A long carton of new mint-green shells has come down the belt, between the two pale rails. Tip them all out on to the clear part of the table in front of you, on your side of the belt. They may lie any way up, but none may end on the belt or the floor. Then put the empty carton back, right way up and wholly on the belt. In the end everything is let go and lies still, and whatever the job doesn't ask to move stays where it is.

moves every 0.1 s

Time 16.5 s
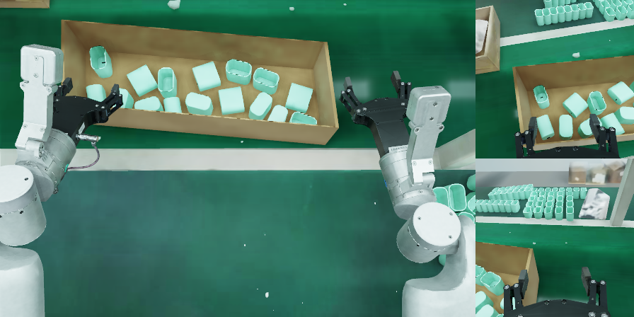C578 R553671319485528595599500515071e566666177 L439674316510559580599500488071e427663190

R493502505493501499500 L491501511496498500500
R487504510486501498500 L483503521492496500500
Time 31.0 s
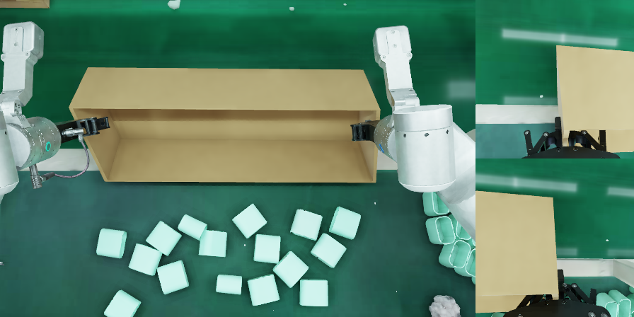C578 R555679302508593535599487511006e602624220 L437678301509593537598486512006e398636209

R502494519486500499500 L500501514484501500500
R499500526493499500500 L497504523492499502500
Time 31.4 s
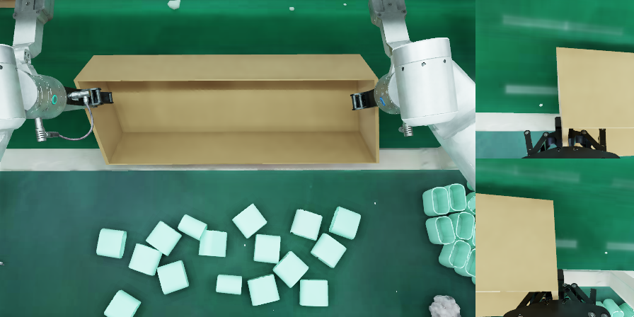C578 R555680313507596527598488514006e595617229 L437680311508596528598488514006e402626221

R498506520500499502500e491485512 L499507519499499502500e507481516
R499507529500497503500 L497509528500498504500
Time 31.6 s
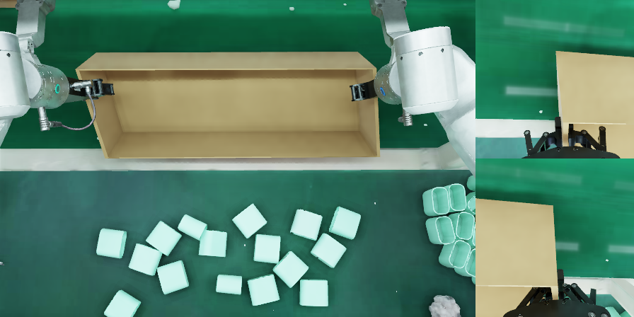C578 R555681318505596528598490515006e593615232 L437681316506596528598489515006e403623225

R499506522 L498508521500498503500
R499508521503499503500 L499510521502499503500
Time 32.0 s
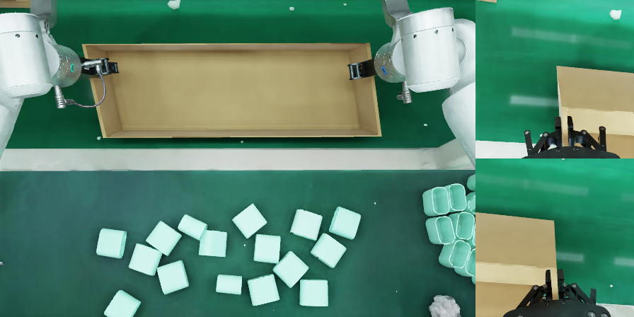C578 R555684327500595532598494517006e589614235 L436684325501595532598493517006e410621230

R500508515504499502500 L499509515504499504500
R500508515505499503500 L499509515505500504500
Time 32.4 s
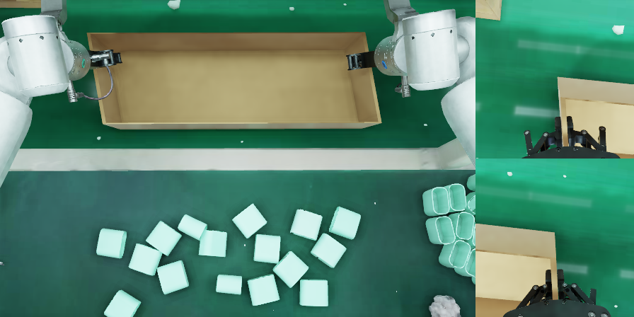C578 R554687334496592538598497518006e587613236 L436687332496592539598497518006e413620232

R501506504 L500505505
R501506503502500501500e502494501 L500506503502500502500
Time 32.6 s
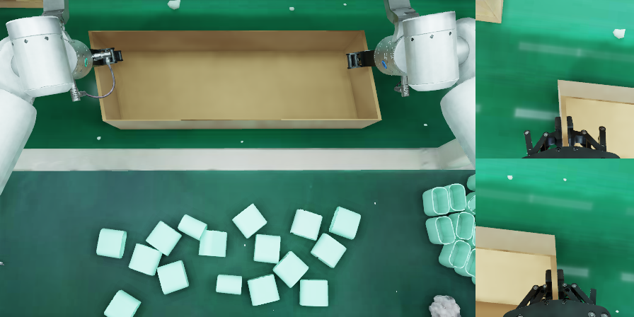C578 R554688335494591541598498518006e587613236 L436688334495591541598497519006e414620232

R501506504503500501500e503495500 L500507504503500502500
R502506503503500501500 L500507504503501502500
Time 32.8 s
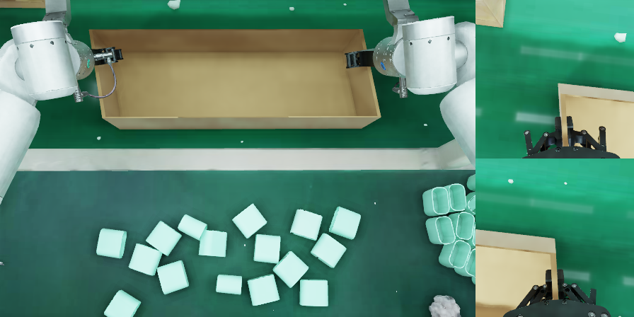C578 R554689337494590543598498518006e588612236 L436689335493590543598498519006e414620232

R501506504503500502500 L500507504502501502500
R502507504502500502500 L501507504502500502500
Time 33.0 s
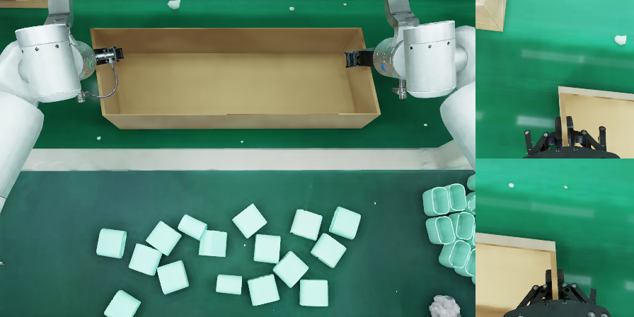C578 R554690338492589545598499518006e588612236 L436690336492589545598499518006e415621232

R502506503502500501500 L501507503502500501500
R502504501 L501505500
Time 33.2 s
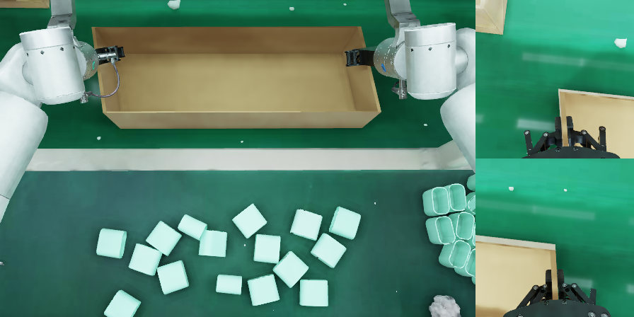C578 R554690339492588547598500518006e588613236 L436690337492588547598499518006e415621232

R501503498 L500503498
R501502498 L500503498
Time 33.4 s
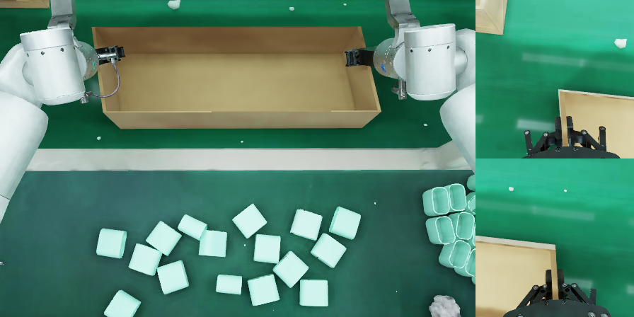C578 R554690339492588547598499518006e588613235 L436690337492588547598499518006e415621232

R501503498 L500503498
R501503498 L500503498
R501502498 L500503498
R501502498 L500503498
R501503498 L500503498
R501503498 L500503498
R501502498 L500503498
R501502498 L500503498
R501502498 L500503498
R501503498 L500503498
R501503498 L500503498
R501502498 L500503498
R501502498 L500502498
R501502498 L500503498
R501502498 L500503498
R501502498 L500503498
R501502499 L500503498
R501502499 L500502498
R501502499 L500502498
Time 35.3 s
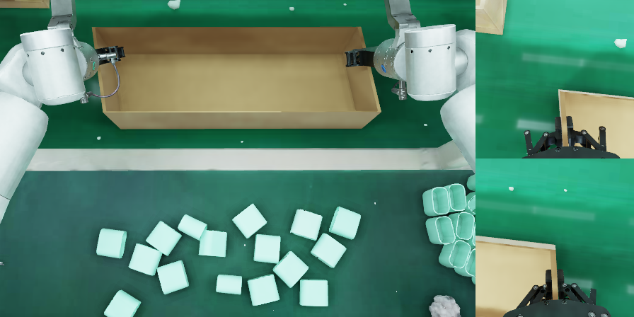C578 R554690339492588547598500518006e588613235 L436690337492588547598499518006e415621232

R501502499499500500540 L500502499500500500540
R501502499499500500540 L500502499500500500540
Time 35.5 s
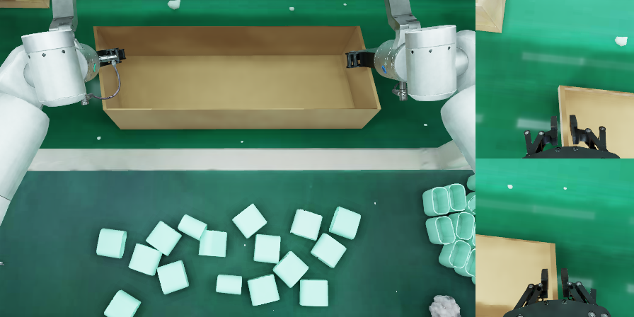C578 R554691338492588546598500518017e588613235 L436691336492588546598499518017e415622232

R500500500500500500540 L499500500500500501540
R498499501500500500534 L499498501500500501535
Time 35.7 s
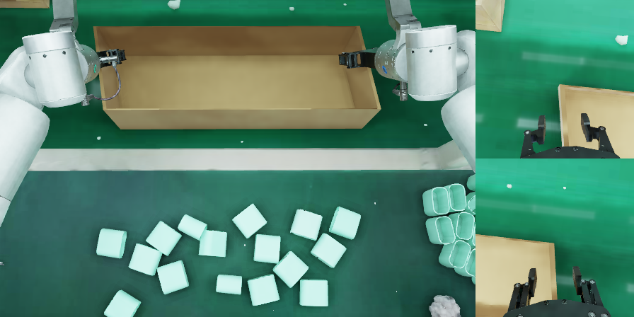C578 R555691338492588546598500518054e588613235 L436692336492588546598500518054e415622232

R498499501500500500522 L499498501500500500523
R499499501500500500510 L499497502501499500511
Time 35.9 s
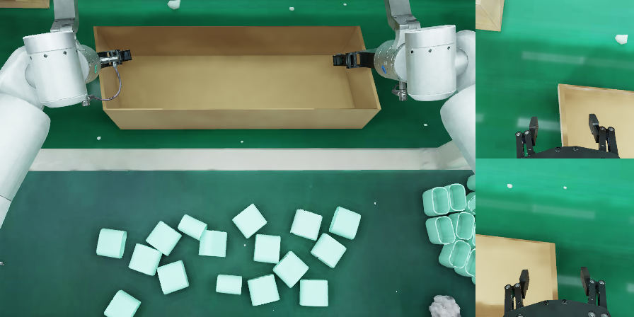C578 R554691338492588546598500518069e588613235 L436692336492588546598500518069e415622232

L499497502
L499498501
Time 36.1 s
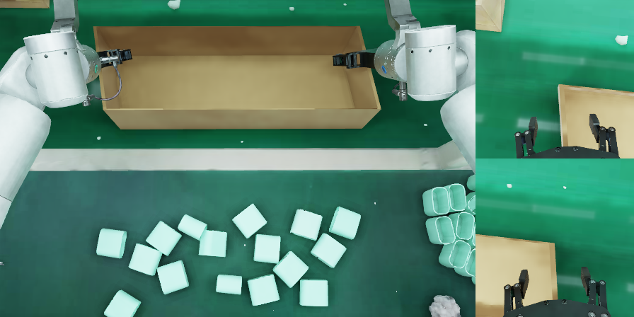C578 R554691338492588546598500518070e588613235 L436692336492588546598500518070e415622232

L499498501
L498497502
R499492498 L499490499
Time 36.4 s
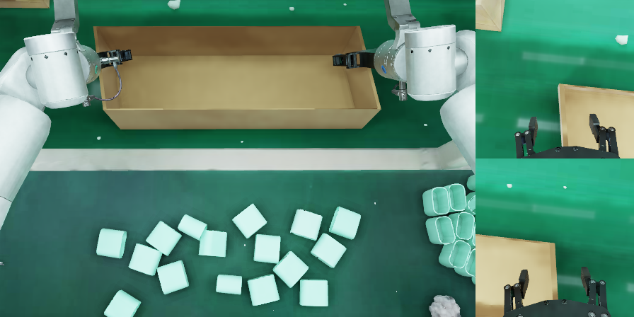C578 R554691338492589546598500518070e588613235 L436691336492588546598500518070e414622232

R500485495 L499483496
R501472487505500501500 L499471488504500501500
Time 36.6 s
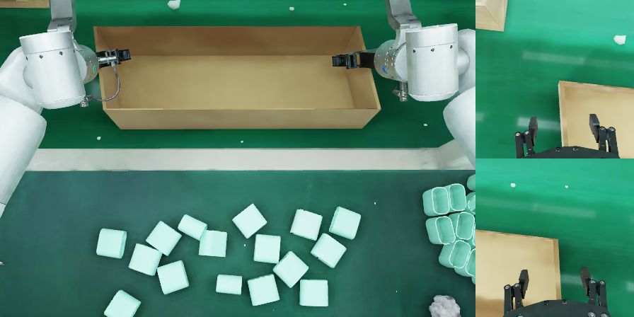C578 R553687336492588547598500518070e591612234 L436688334491588547598500519070e412622230

R502463481509500502500 L499463481508500502500
R504464475510500502500 L499462477511500502500
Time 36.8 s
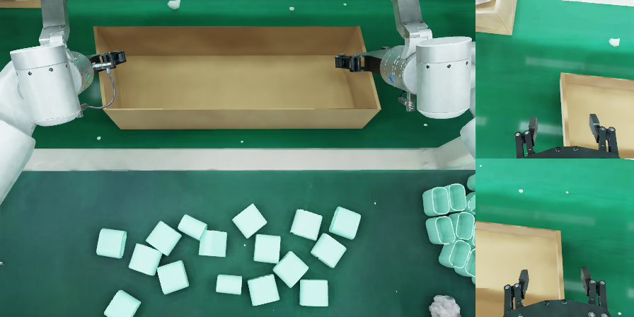C578 R553679332490584553598500518070e599611229 L436680330490585552598500519070e405622226

R505467473511500502500 L500464475512501501500
R504482483507500501500 L500479485507501501500
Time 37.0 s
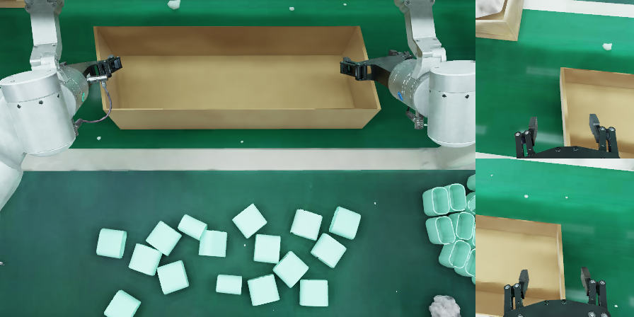C578 R554673327489580559598500518070e605610223 L436674325489581558598500518070e399622221

R505496494 L499493496
L500497501
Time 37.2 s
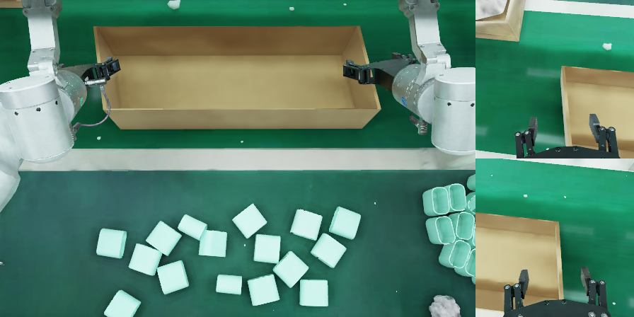C578 R554673327489580559598500518070e606610222 L436674324489580559598500518070e398622220

L500497501
L499497501
L499498502
L499498502
L499498501
L499498501
L499497502
L499497502
L499497502
L499497502
L499497502
L499498501
L500498501
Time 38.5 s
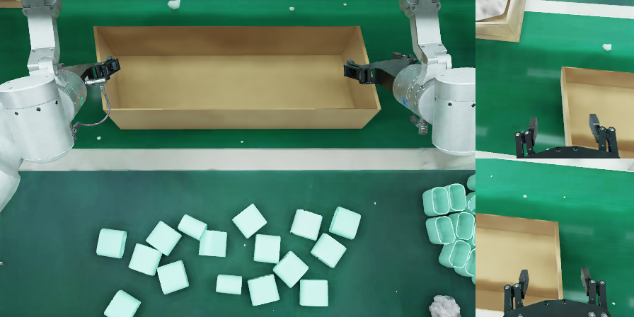C578 R554673327489580559598500518070e607610222 L436673324489580559598500518070e398622221

hold
hold
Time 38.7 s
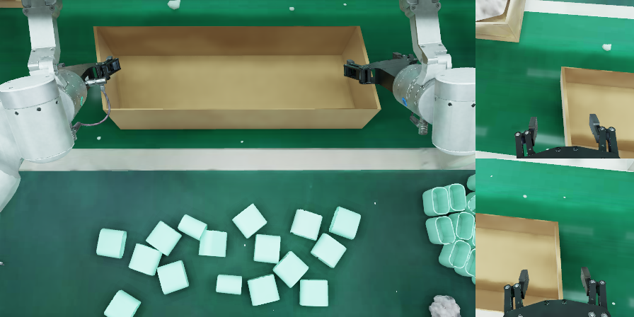C578 R554673327489580559598500518070e607610222 L436673324489580559598500518070e398622221

hold
hold
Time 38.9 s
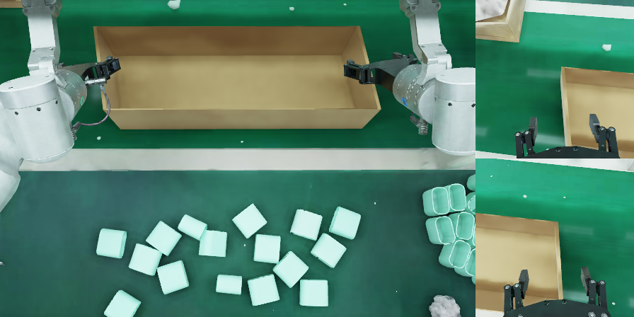C578 R554673327489580559598500518070e607610222 L436673325489580559598500518070e398622221

hold
hold
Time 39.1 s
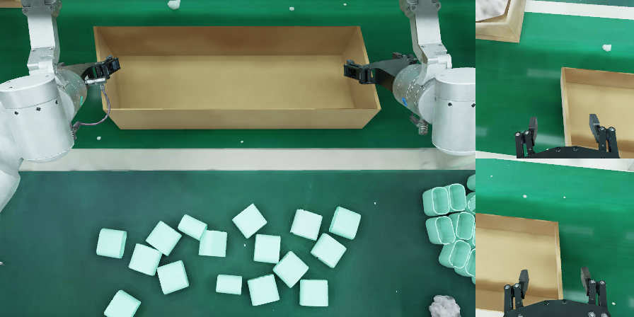C578 R554673327489580559598500518070e607610222 L436673325489580559598500518070e398622221

hold
hold
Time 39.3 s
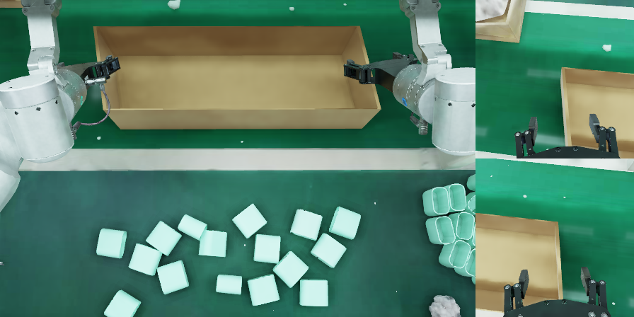C578 R554673327489580559598500518070e607610222 L436673325489580559598500518070e398622221

hold
hold
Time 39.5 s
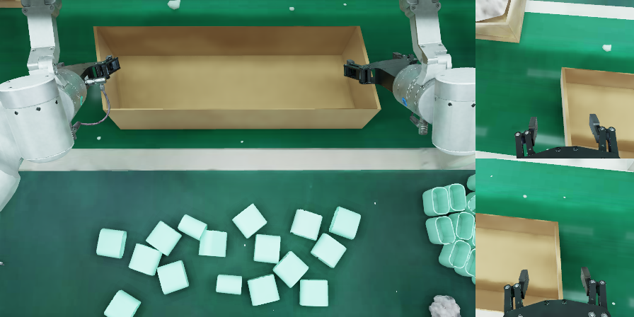C578 R554673327489580559598500518070e607610222 L436673325489580559598500518070e398622221

done
